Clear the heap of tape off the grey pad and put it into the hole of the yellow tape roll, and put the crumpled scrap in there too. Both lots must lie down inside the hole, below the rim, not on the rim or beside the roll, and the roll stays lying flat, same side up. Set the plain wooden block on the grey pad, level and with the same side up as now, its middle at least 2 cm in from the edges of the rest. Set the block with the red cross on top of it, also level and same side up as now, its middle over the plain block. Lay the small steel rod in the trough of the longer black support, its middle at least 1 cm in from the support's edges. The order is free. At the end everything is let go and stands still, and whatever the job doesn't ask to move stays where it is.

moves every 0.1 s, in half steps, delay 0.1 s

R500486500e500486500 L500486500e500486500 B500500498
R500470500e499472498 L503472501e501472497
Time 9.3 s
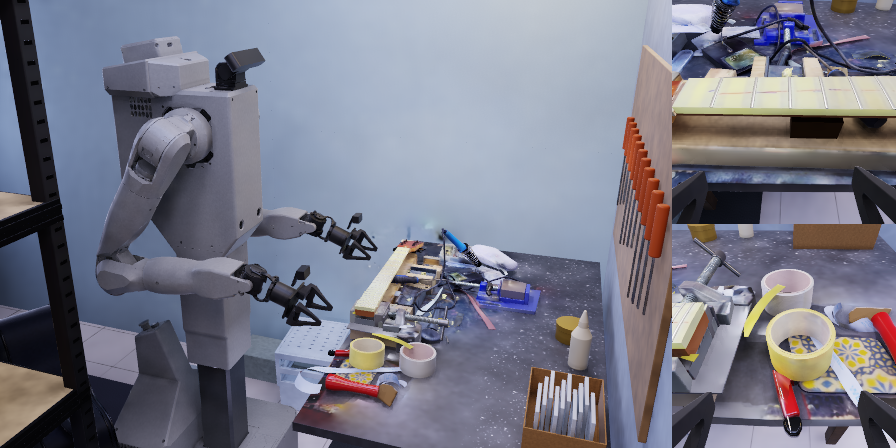C520 R495700626590534472470501405089e345692679 L532704741588537471470497405089e378692783 E500555

R500456500e499460498 L503458501e501460497
R501452502e499454498 L503454501e502456499
R501452502e499454498 L503454501e502454499
R501452502e499454498 L501454502e500454500
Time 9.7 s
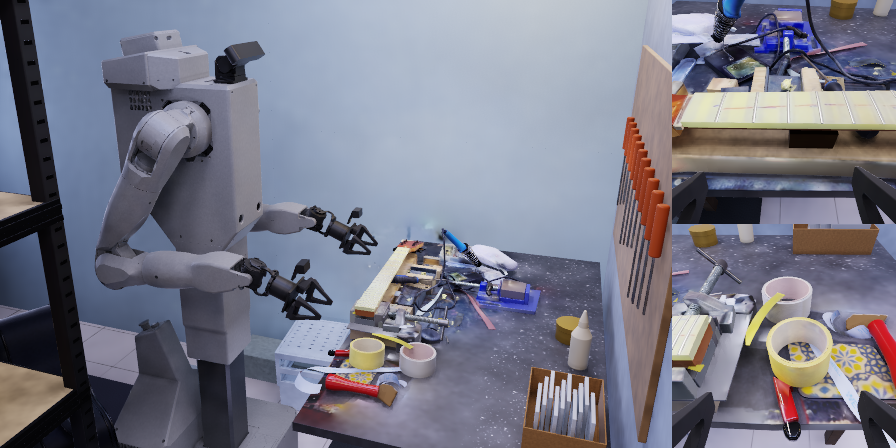C520 R495695626590534472470501405089e345687679 L532699741588537471470497405089e378687783 E500555

R500452500e499454498 L501454502e499454498
R500452500e500454500 L503454501e501454497
R500452500e500454500 L503452501e502454499
R501452502e500454500 L503452501e500454500
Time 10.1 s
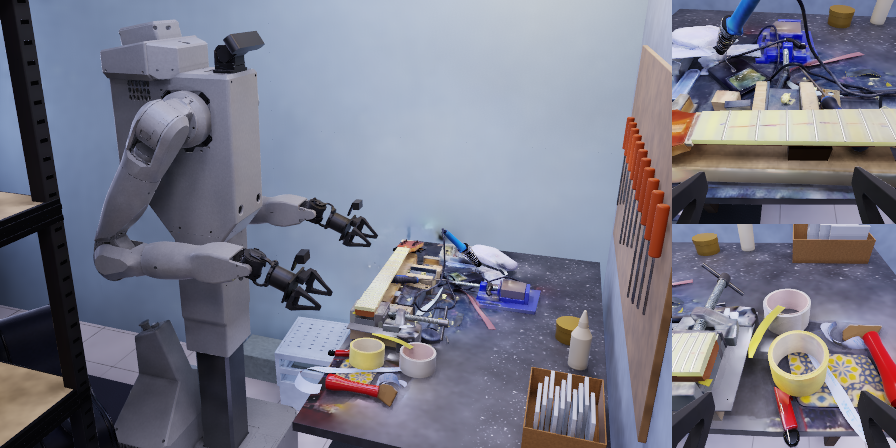C520 R495688626590534472470501405089e345680679 L532692741588537471470497405089e378680783 E500555

R501452502e499454498 L501454502e500454500
R501452502e499454498 L501454502e499454498
R500452500e499454498 L501454502e499454498
R500452500e500452500 L503452501e502454499
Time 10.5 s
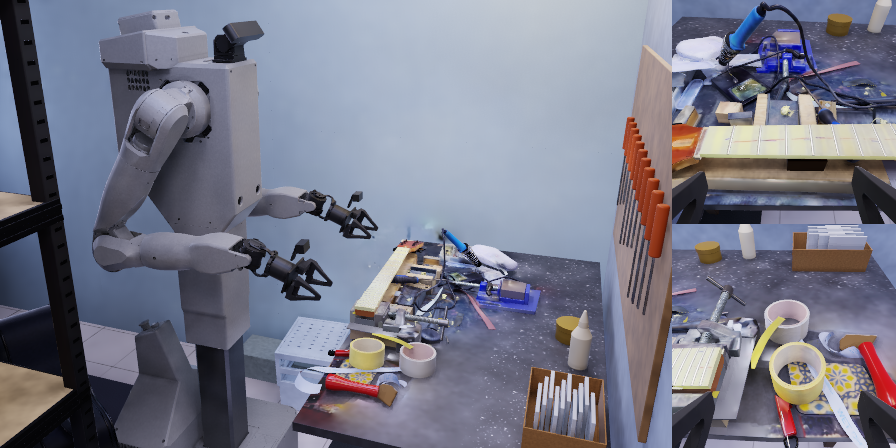C520 R495681626590534472470501405089e345673679 L532685741588537471470497405089e378673783 E500555

R500452500e500452500 L503452501e502454499
R501452502e500452500 L503452501e502454499
R501452502e499454498 L501454502e499454498
R500452500e499454498 L501454502e499454498
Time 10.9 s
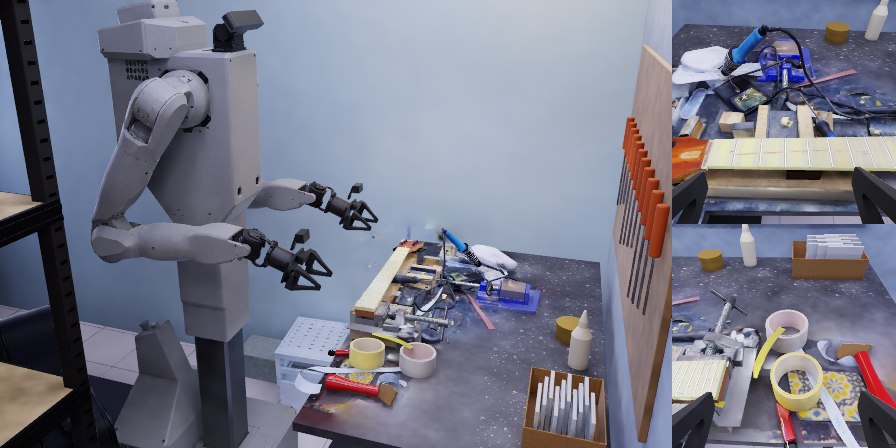C520 R495674626590534472470501405089e345666679 L532678741588537471470497405089e378666783 E500555

R500452500e499454498 L500454500e500454500
R501452502e500452500 L502452499e502454499
R501452502e500452500 L502452499e502454499
R500452500e500452500 L501452502e500454500
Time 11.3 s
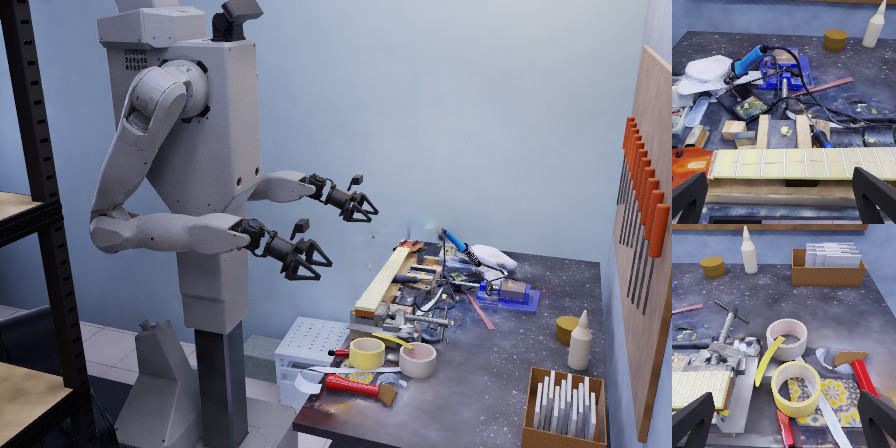C520 R495667626590534472470501405089e345659679 L532671741588537471470497405089e378659783 E500555

R500452500e499454498 L501454502e499454498
R501452502e499454498 L501454502e499454498
R501452502e499454498 L502454499e500454500
R500456500e500456500 L500458500e500458500
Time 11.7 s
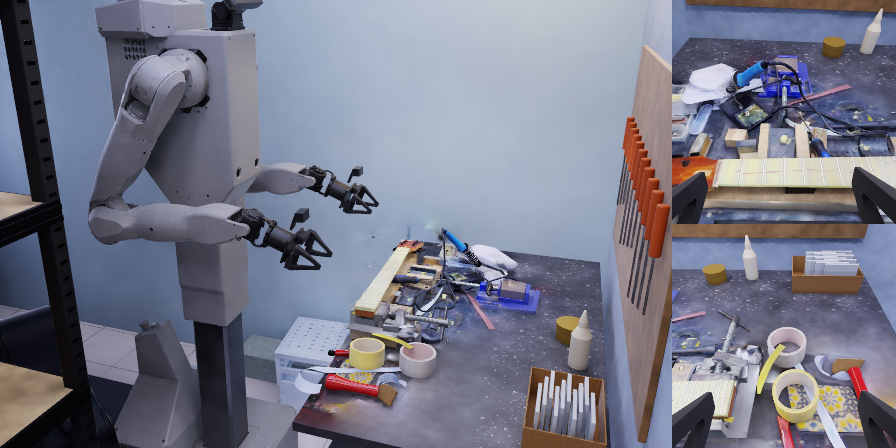C520 R495660626590534472470501405089e345652679 L532664741588537471470497405089e378652783 E500555

R500470500e500470500 L500472500e500470500
R501482502e500484500 L501484502e499484498
R500492500e499492498 L501494502e501494497
R500496500e499496498 L503496501e502496499
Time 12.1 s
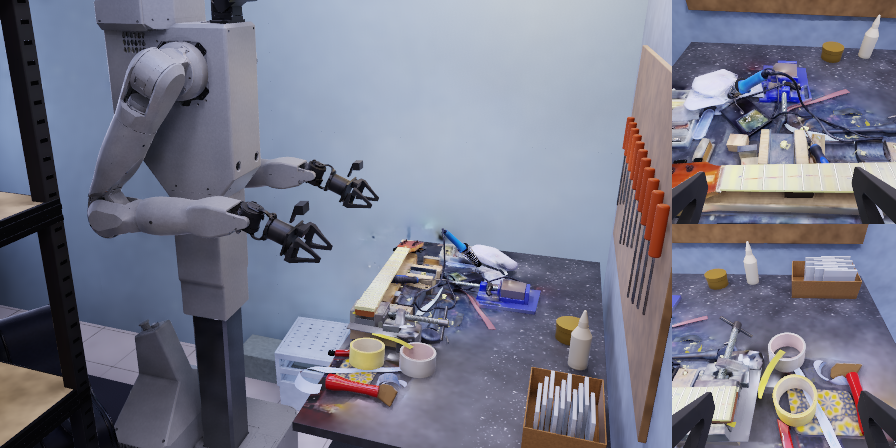C520 R495656626590534472470501405089e345648679 L532660741588537471470497405089e379648783 E500555

R501496502e499496498 Le502496499
R501496502
R500496500
R499496498
hold
R500496500
hold
hold
hold
hold
hold
hold
hold
R500496500
R500496500
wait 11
B505502500
B509504500
B514506500
R500496500 B518507499
R500496500 L500496500 B519508499
B519508499
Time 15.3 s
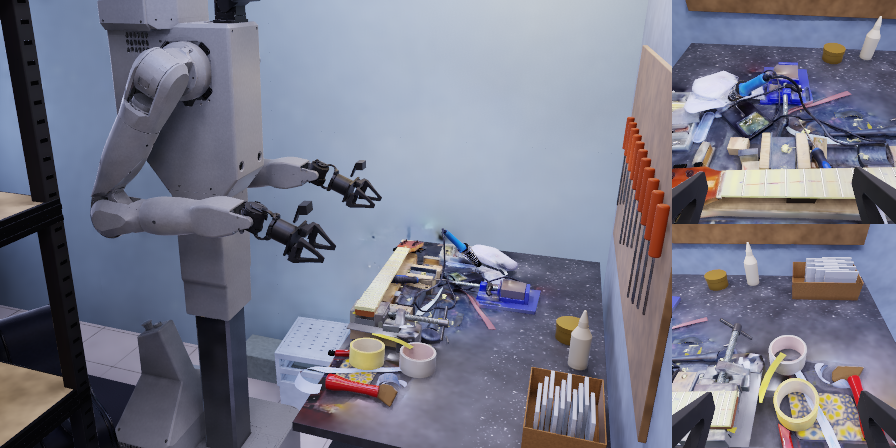C520 R498656626590534472470500405089e348648679 L535659741588537471470497405089e381648783 E500555

B519508500
B519508499
B519508499
B520508500
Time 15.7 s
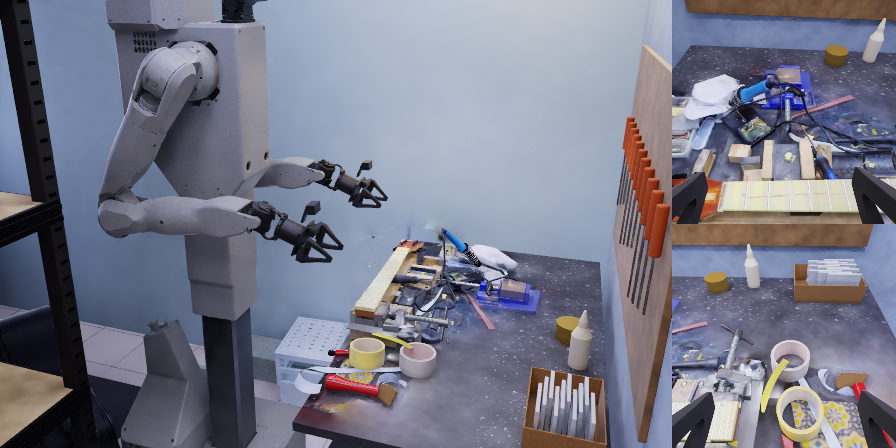C520 R503656626590534472470500405089e353648679 L540659741588537471470497405089e386648784 E500555

R500496500 B520509500
B520509499
R500496500 B519509499
R500496500 B519508499
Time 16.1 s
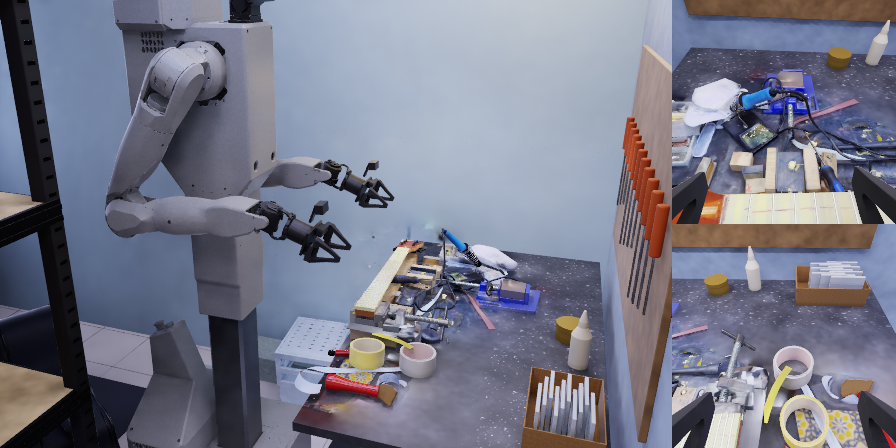C520 R508656626590534472470500405089e358648680 L545659741588537471470497405089e391648784 E500555

B519508500
R500496500 B519508500
B519508499
L499496498 B520509499
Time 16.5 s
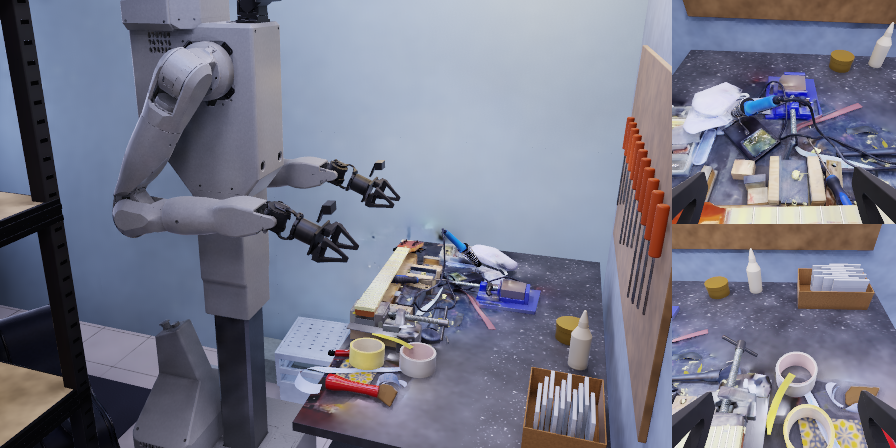C520 R513656626590534472470500405089e363648680 L550659741588537471470497405089e397648784 E500555

B520509500
B520509499
B519508499
B519508500
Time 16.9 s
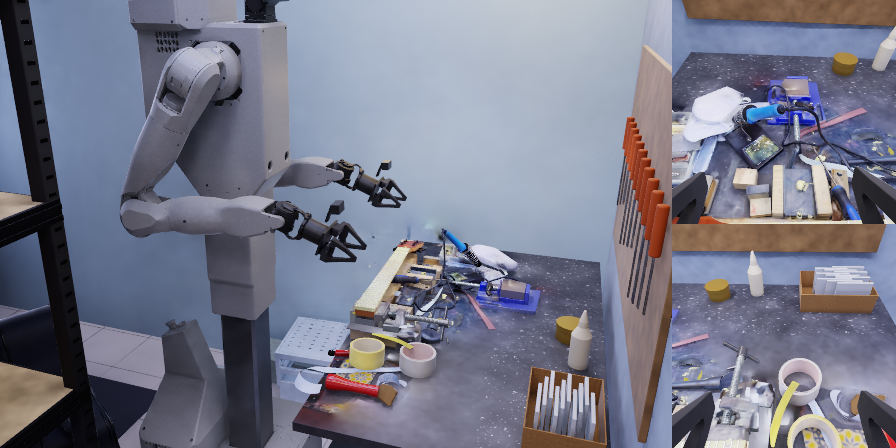C520 R518656627590534471470500405089e368648681 L555659741588537471470497405089e402648785 E500555

B519508500
B519508499
B519509499
B519509500
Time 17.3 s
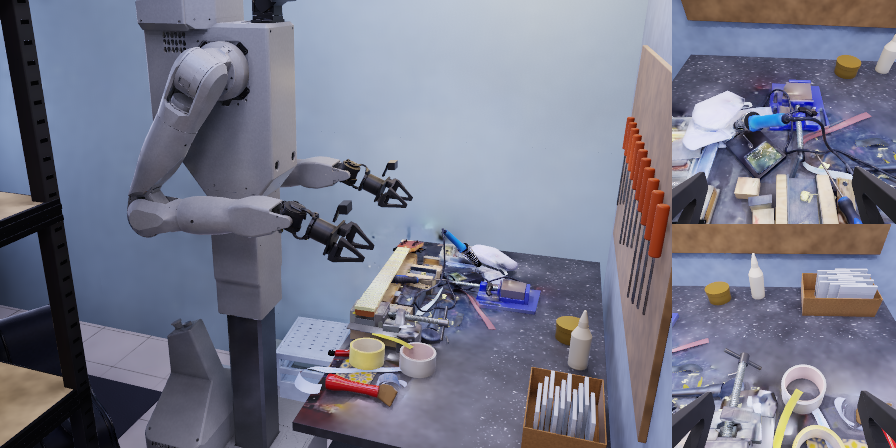C520 R523656627590534471469500405089e373648681 L560659741588537471469497405089e407648785 E500555

B519509500
B520508499
B520508499
B520508500
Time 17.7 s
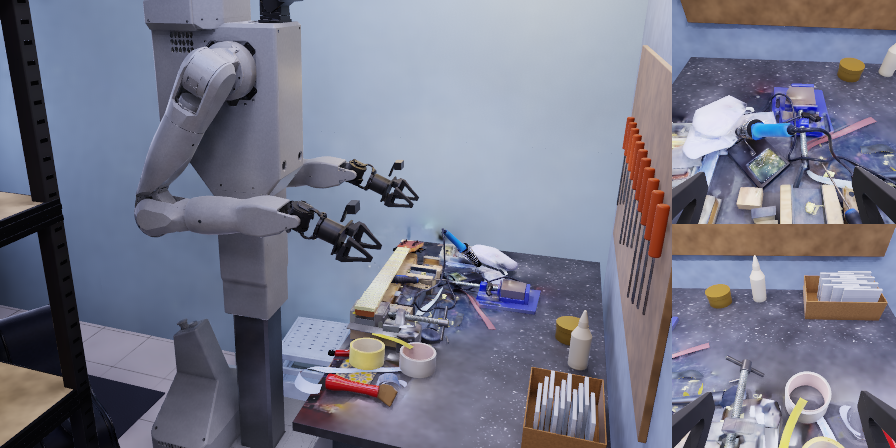C520 R528656627590534471469500405089e378648681 L565659742588537471469497405089e412648785 E500555

B520508500
B519508499
B519508499
B519509500
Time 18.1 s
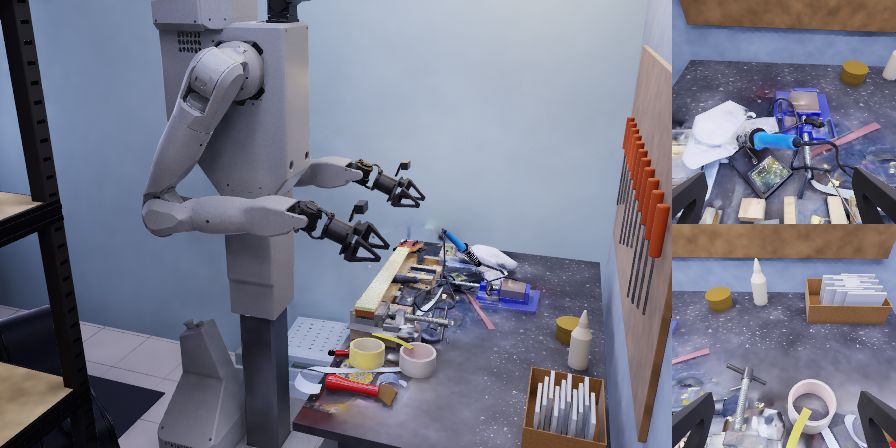C520 R533656627590534471469500405089e383648681 L570659742588537471469497405089e417648786 E500555

B519509499
B519509499
B520508499
B520508500
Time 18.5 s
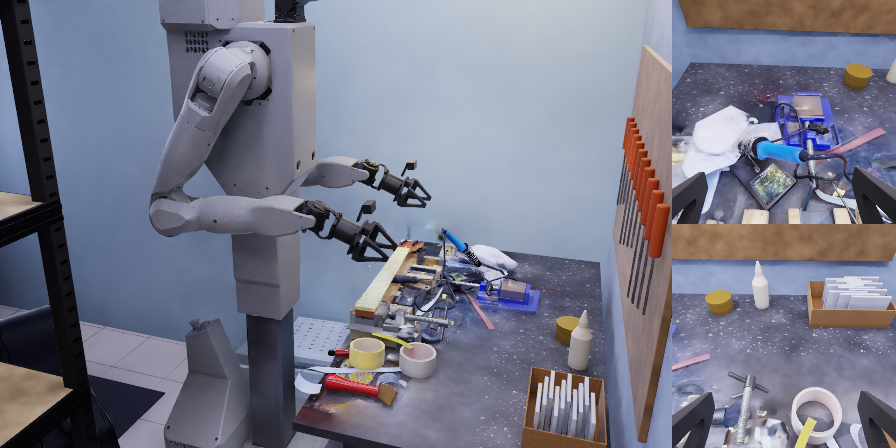C520 R538656627590534471469500405089e388648682 L575659742588537470469497405089e422648786 E500555

B520508500
B519508499
B519509499
B519509500
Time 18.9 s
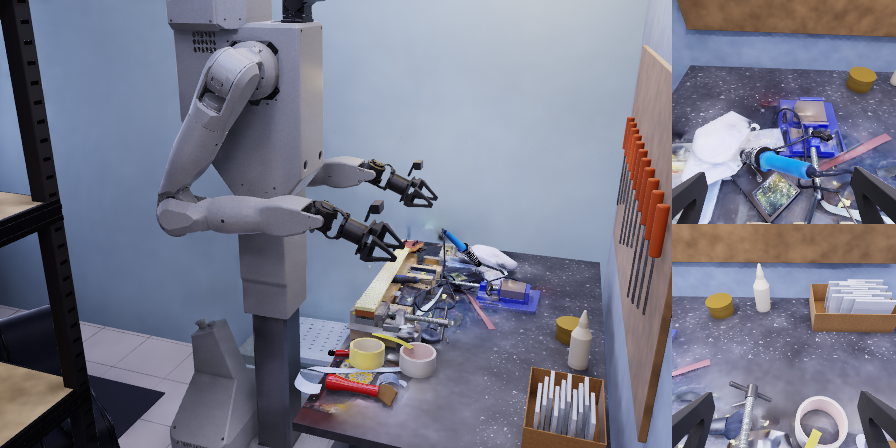C520 R543656628590534471469500405089e393648682 L580659742588537470469497405089e427648786 E500555

B519509500
R500496500 B519508500
B520508499
B519508499
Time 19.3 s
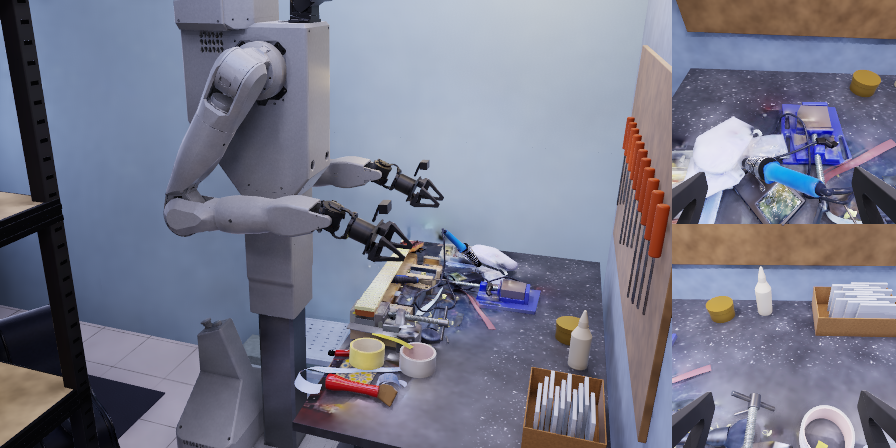C520 R548656628590534471469500405089e398648683 L585659742588537470469497405089e432648787 E500555

B520508500
L500496500 B515507500
B510505499
B506503500
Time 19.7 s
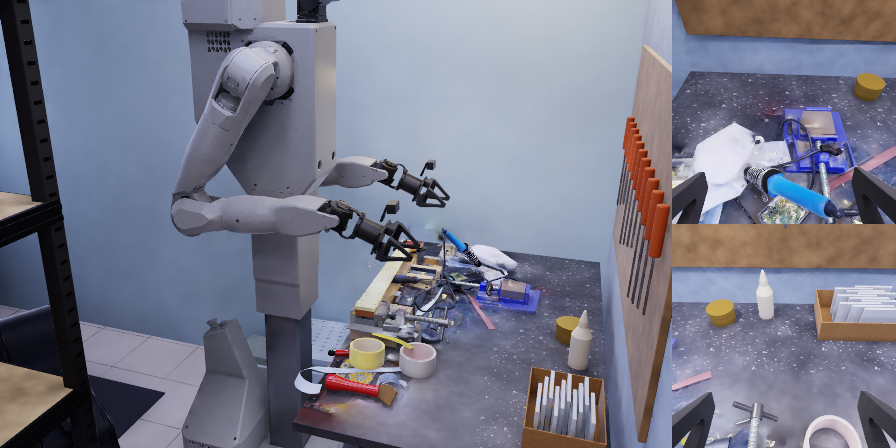C520 R553656628590534471469500405089e402648683 L590659743588537470469497405089e437648787 E500555

R500496500
hold
R500496500
R500496500
R503498501501494504500 L499496504501506502500
R505498503502488506500 L499496509501512504500
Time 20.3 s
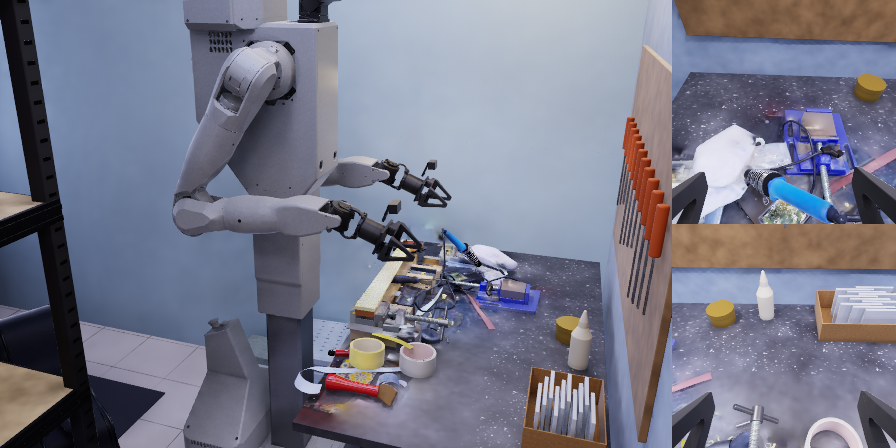C520 R553656628590534471469500405089e403648682 L591659742588537470469497405089e438648788 E500555

R509500503502478512495 L498494518504524507493
R513498500501472515495 L498492526507532508493
R519496500499468517492 L499492530508538510490
R519498500499466517495 L499494530510538509494
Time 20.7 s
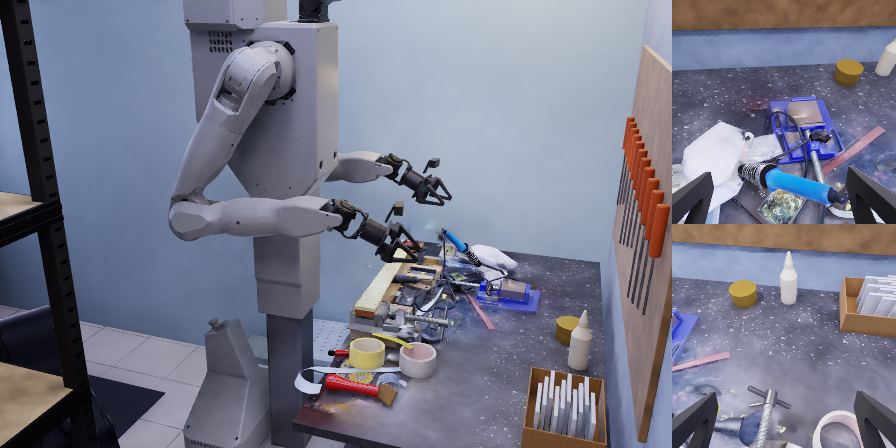C520 R554658631589543487485501401083e403649671 L590659745579542456453496412081e443647800 E500555

R519500500500466519492 L499496528511538509490
R518502498496466520495 L498500530512540511494
R519504500494466519492 L498500532512540511491e571456617
R520504504496466518494 L500498532513542508494e577450615
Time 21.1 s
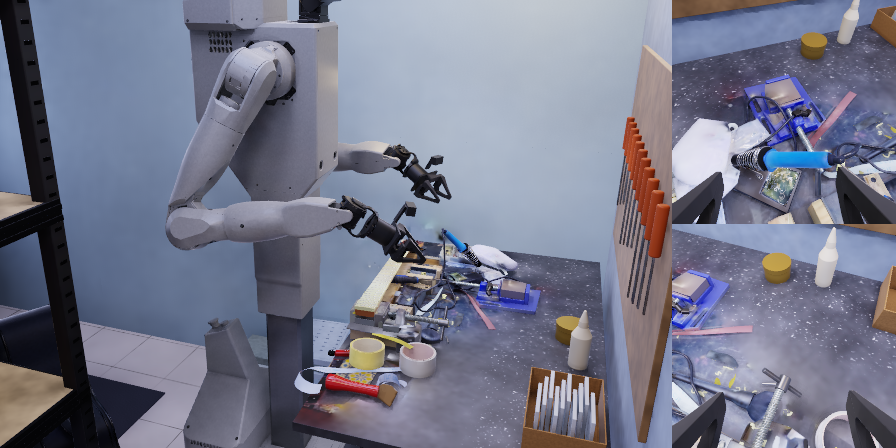C520 R557659632583555508509501400074e407648650 L589660749562550440432497427068e453643820 E500555

R520508504494466519491 L500502532513544508490e582444612
R521506499492468520495e545460371 L501504534515544508493e586438606
R521506499490468520492e551454371 L504504537517546507489e589432601
R521508499488466521494e560448376 L501504535517546507493e593428593
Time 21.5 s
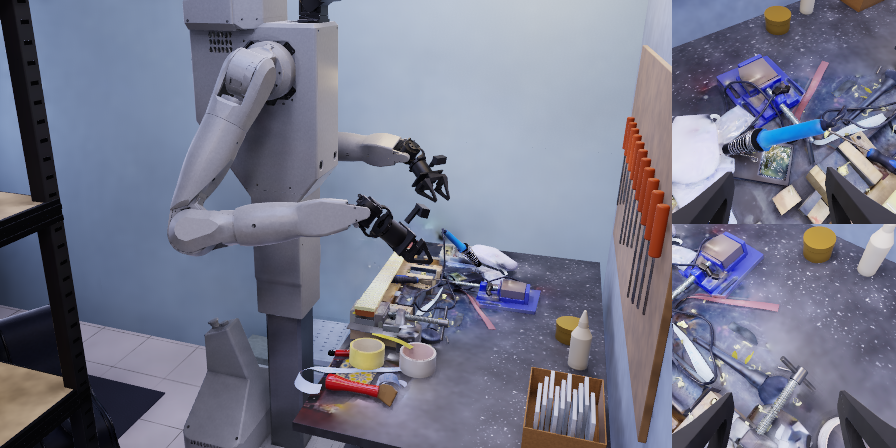C520 R560663635571565525532502405063e414643628 L587661754543557430416496446055e465635837 E500555

R523510499486464522491e569446384 L504506537516548505490e592426585
R526506495486466520494 L501508535518548504493e593426576
R528506495485466518491 L501512535518548502488e589428565
R527508497482466517494e582444418 L504512537517546501493e587432553
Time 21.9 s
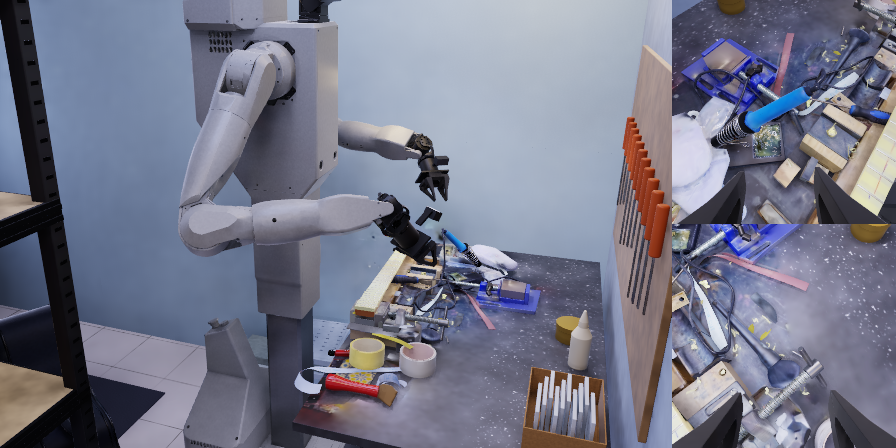C520 R562667639553576536553503416052e426635609 L586663758520564426404496471040e480624850 E500555

R527512499480466517491e589446426 L506514536519542500492
R528514501479464518494e596446434 L509514533518538498500
R532516500477464518490e603448442 L507514527516538497500
R533520504475460521493e612450452 L505516528514538497500
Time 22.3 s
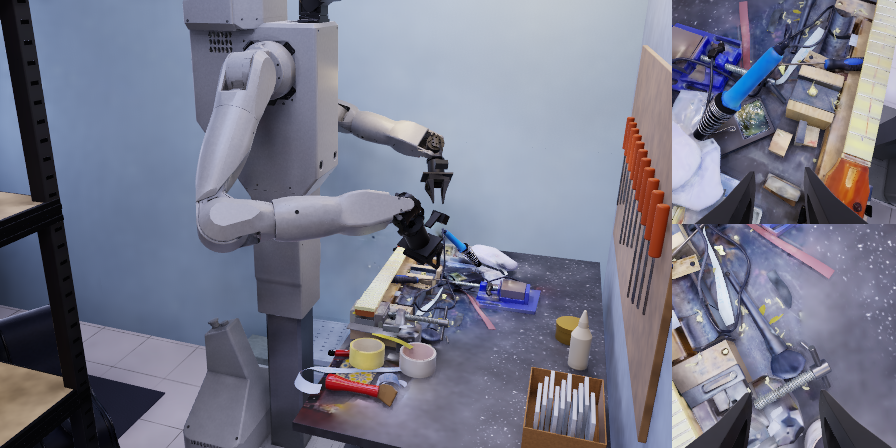C520 R565671642538584538568503427040e438629599 L585668764498572431400497500030e494614857 E500555

R536524507471458520489e618452460 L508520529513538496500
R539528508469456521493e625456470 L510522528513538494500
R539534510465454520489e630458479 L511528526515536493500
R542538511461452522492e634462491 L509532527515536493500
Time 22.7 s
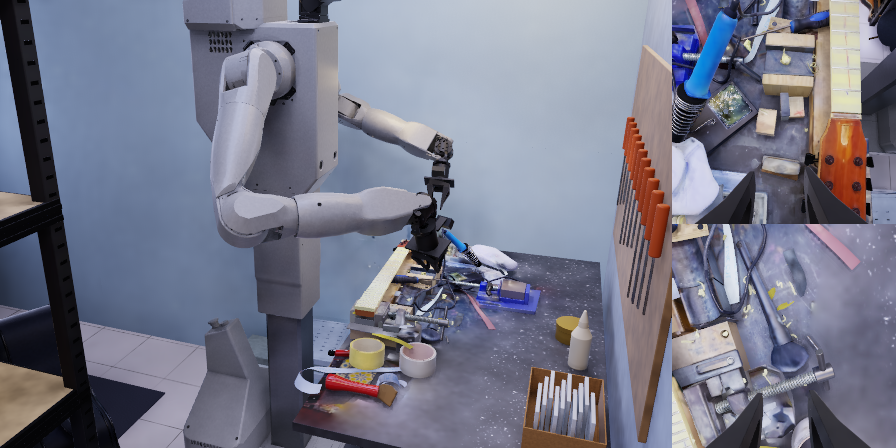C520 R567676644523591535580503440026e451624594 L584675769481578440404498527030e504611858 E500555

R542542513458452520495e637466500 L508542525512536492500
R546546518456452519500e639470512 L508552523509536490500
R546550518453452518500e636476522 L508548516506526494500
R546550518451454517500e631480532 L504540507503516497500
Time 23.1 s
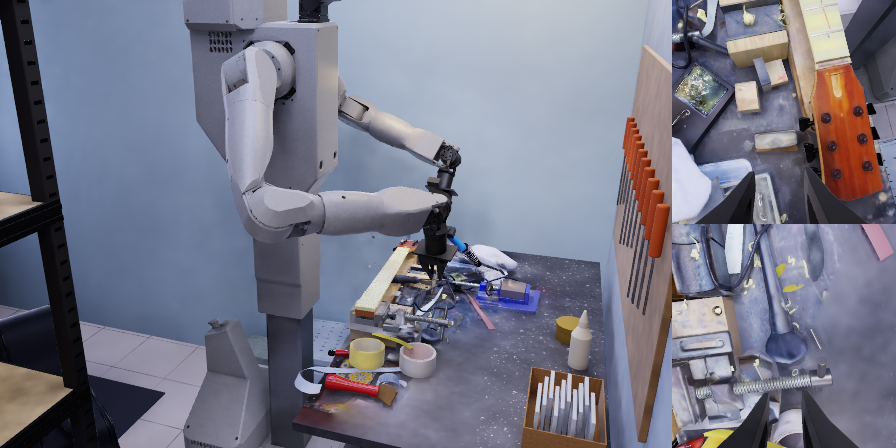C520 R569684647507597522590503457020e466621594 L584685774472584453414499550030e510611855 E500555

R546552518452460514500e621486539 L505518503501508497500
R546550518454464509500e609492548 L503504501
R544548519458472506500e591500552 L503496501
R537544517463480504500 L503494501
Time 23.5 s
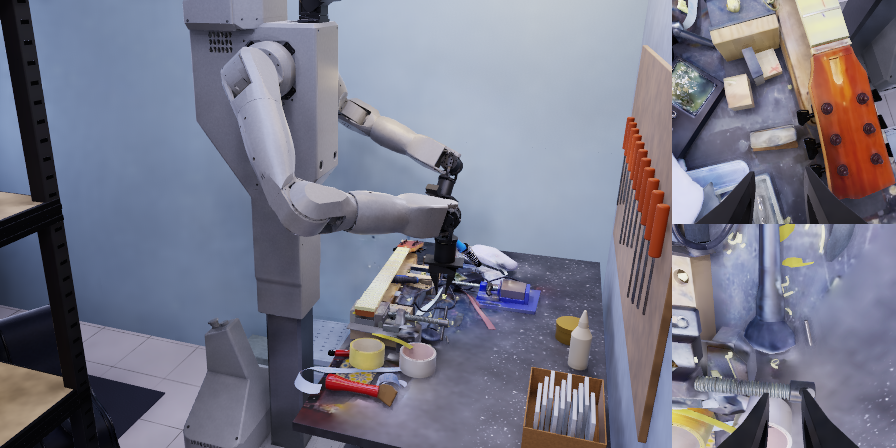C520 R574696649496600492598502479020e483620600 L584690775470584455416500555030e511614853 E500555

R528550507465488503500 L501496502
R520550502467492503500
R516532499477496501500
R514522497484500501500 L500496500
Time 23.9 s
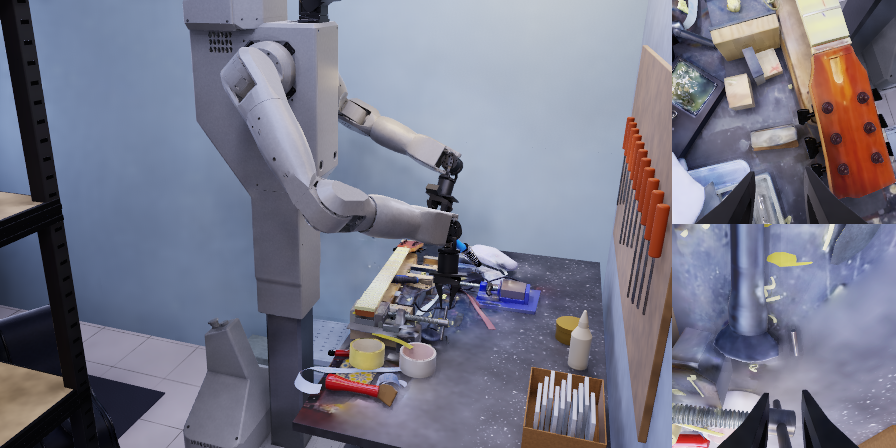C520 R577708650495595468599502488020e494622609 L585690775470585456416500555030e511614853 E500555

R516518490483502499500e517512532 L500496500
R516518486483502499500e513512533 L500496500
R506520498488502502500 L500496500
R499520503491502503500 L500496500
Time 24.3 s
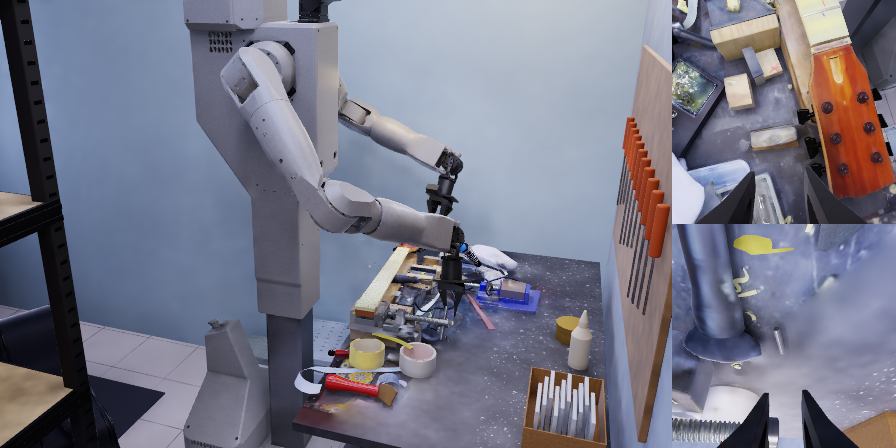C520 R580712647495590458599500487020e498624614 L585690775470585456417500555030e511614853 E500555

R500510500494502500500
R504506499496502499500 L500496500
R503508495494502500500
R504508492492502501500e499512522
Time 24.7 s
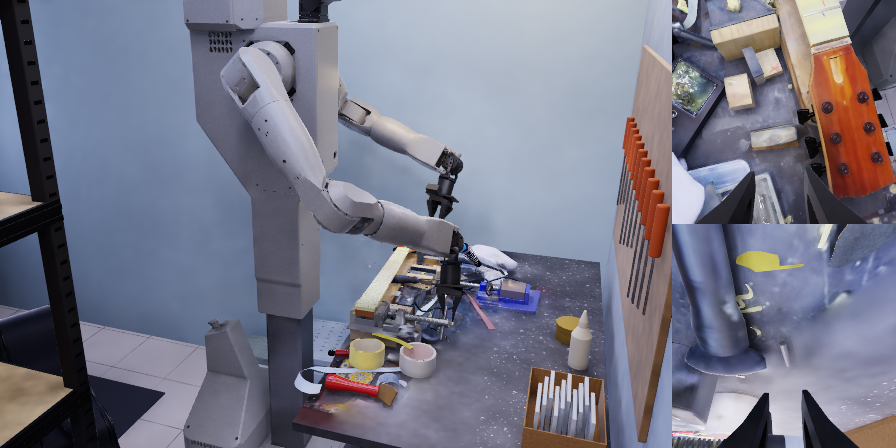C520 R579716647493589454599501486020e499625618 L585690775470585456416500555030e511614853 E500555

R503508497492502501500e498514524
R497510503
R496506506
hold
